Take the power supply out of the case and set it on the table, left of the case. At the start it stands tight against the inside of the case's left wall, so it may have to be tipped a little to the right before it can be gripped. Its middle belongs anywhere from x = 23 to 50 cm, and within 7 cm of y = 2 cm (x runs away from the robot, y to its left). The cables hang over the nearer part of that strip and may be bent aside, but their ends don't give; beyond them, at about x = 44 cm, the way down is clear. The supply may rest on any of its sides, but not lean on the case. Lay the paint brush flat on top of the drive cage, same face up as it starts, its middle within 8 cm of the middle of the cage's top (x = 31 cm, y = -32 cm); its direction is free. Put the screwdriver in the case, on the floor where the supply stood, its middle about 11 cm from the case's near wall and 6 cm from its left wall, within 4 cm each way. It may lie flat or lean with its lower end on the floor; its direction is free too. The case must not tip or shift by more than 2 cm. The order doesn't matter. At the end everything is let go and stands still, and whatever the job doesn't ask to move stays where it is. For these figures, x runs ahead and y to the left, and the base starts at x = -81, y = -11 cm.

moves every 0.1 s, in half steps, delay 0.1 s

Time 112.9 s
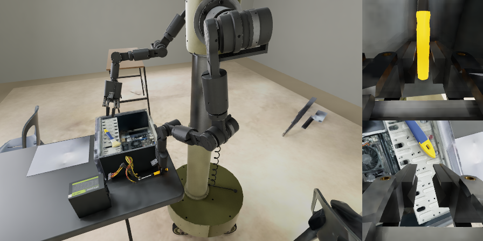C534 R391657491483591463402480495019e468577557 L471717435491598518456479587014e528604375 E500545

L500498498500500500487
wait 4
L500496500
L500492500
L504482498494502498490
L508476494488506495490
L508474492488508493490
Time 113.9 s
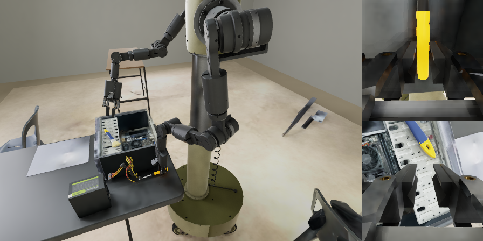C534 R391657491483591463402480495019e468577557 L473714434493599514457484589014e527604376 E500545

L506474494488508493490
L506474494488506495490
L504474496490506498490e501500522
L504474498494504498490e505500520
L504472498494502496490
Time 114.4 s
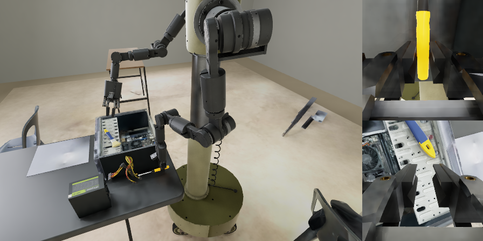C534 R391657492483591463402480495019e468577557 L474706433497600505462494592014e525604380 E500545

L504472496492504496490
L502472498494504498490
L502472498494504498490
L502472500
L500472502
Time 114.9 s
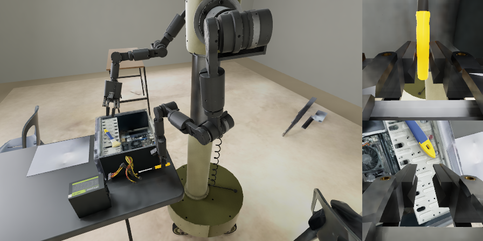C534 R391657492483591463402480495019e468577557 L475699432501600500465501594014e524604383 E500545

L498472502
L500472502e509500512
L500472502e511500513
L502474504
L500472504
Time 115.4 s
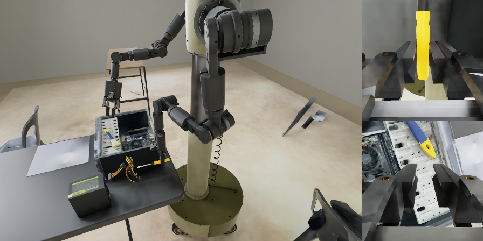C534 R391657492483591463402480495019e468577557 L475691433500600500465501594014e525604384 E500545

L500478502
L498480504
L496476506
L494472506
L494472506
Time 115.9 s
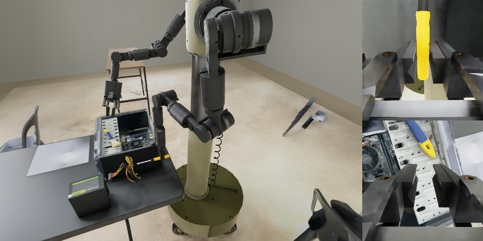C534 R391657492483591463402480495019e468577557 L474685434501600500465501594014e524604386 E500545

L496472506
L496474506
L494474506
L496476506
L492478508
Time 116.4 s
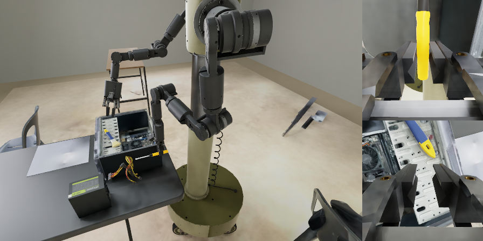C534 R391657492483591463402480495019e468577557 L473678435501600500465501594014e522603388 E500545

L487478511
L485478513
L485478513
L485478511
L485478511
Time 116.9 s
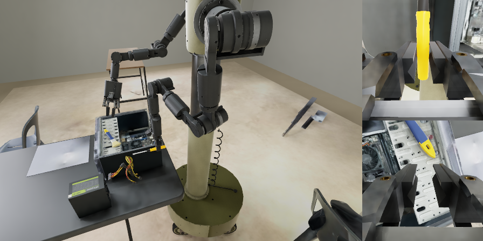C534 R391657492483591463402480495019e468577557 L469672438500600500465500594014e518602392 E500545

L490482510
L487488513
L483492517
L479492519e468490505
L479492519e466490502
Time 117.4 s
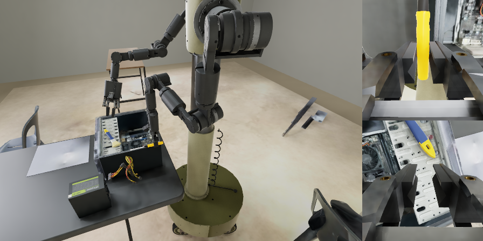C534 R391657492483591463402480495019e468577557 L465669443500600500465500594014e514601395 E500545

L479492521
L485496513
L487496515
L483498519
L483500519e472488505
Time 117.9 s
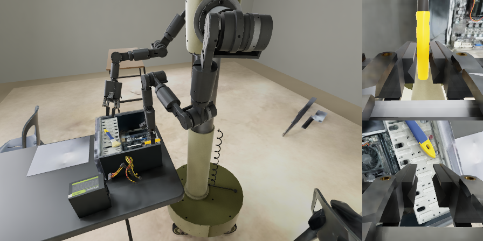C534 R391657492483591463402480495019e468577557 L461668447500600499465501594014e508598398 E500545

L483498517e470488501
L485498517
L487498515
L489500512
L490500510
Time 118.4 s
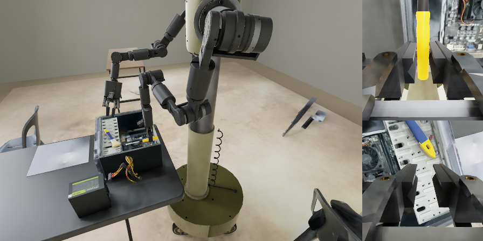C534 R391657492483591463402480495019e468577557 L457668451500600500465500594014e503596400 E500545

L492498510
L492498510e480492497
L492500510e480492495
L494500508
L494498508
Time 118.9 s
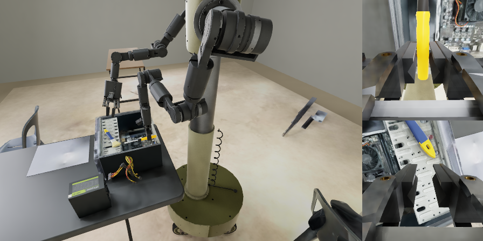C534 R391657492483591463402480495019e468577557 L455668453500600500465501594014e499594401 E500545

L494500506
L494500506
L496498506
L496498508
L496500506e486494497
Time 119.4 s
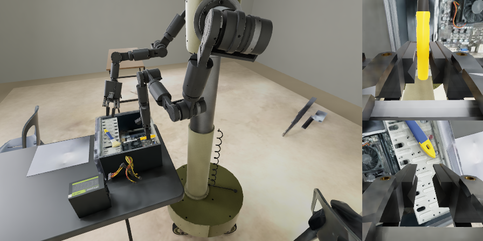C534 R391657492483591463402480495019e468577557 L454668455500600499465501594014e498593402 E500545

L494500506e484494495
L494498504
L496498506
L496500506
L494500506
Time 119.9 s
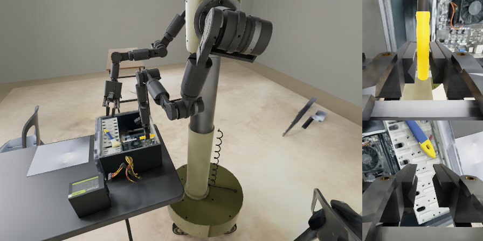C534 R391657492483591463402480495019e468577557 L453668456500600500465500594014e496592402 E500545

L494500506
L498498504
hold
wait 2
L498512500
L496524500
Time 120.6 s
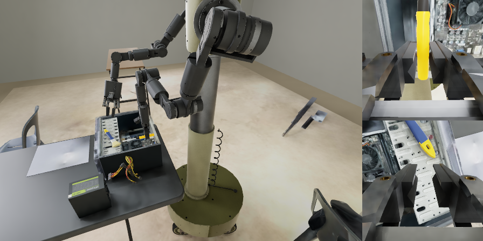C534 R391657492483591463402480495019e468577557 L452669457500600500465500594014e495591403 E500545

L496528500
L498526502
L498526502
L496528500
L496526500
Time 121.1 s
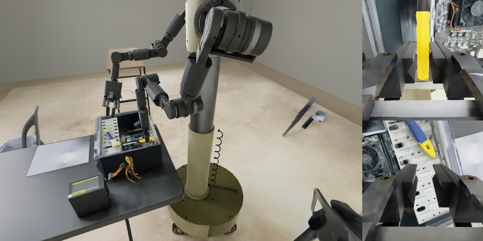C534 R391657492483591463402480495019e468577557 L451677457500600500465500594014e495591403 E500545

L498524500
L498524502
L498526500
L498526500
L500526500
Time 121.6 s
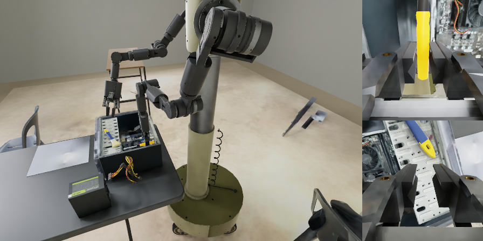C534 R391657492483591463402480495019e468577557 L451684457500600500465500594014e495591403 E500545

L500526500
L500526502
L500526502
L498524500
L498524500
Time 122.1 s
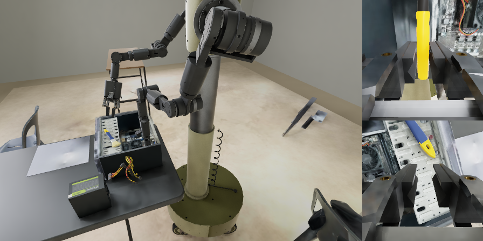C534 R391657492483591463402480495019e468577557 L451691457500600500465500594014e495590405 E500545

L500526500
L500526502
L500528500
L498526500
L498526500
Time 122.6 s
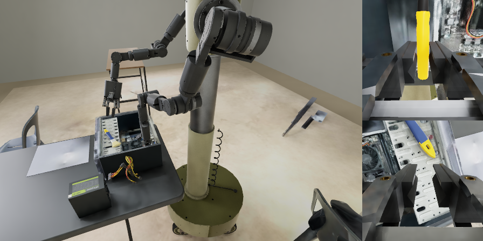C534 R391657492483591463402480495019e468577557 L451699457500600500465500594014e494589407 E500545

L498524502
L498522502
L500522500
L500518502
L498516500
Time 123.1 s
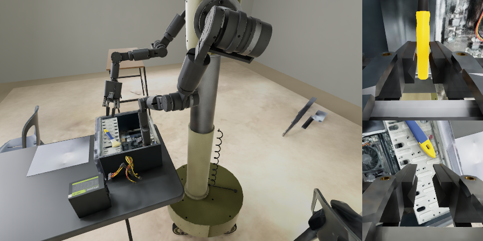C534 R391657492483591463402480495019e468577557 L451705457500600500465500594014e490586409 E500545

L498514500
L498514500
L498512500
L500510502
L500510502
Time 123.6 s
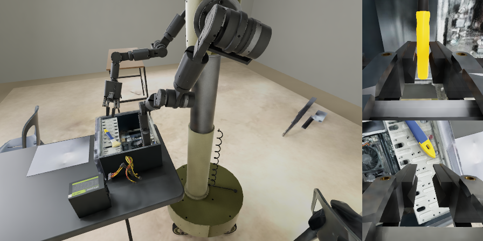C534 R391657492483591463402480496019e468577557 L451709457500600499465501594014e487583410 E500545

Re498506500 L500512498
L500510500
L500508500
L500510500
L500508500
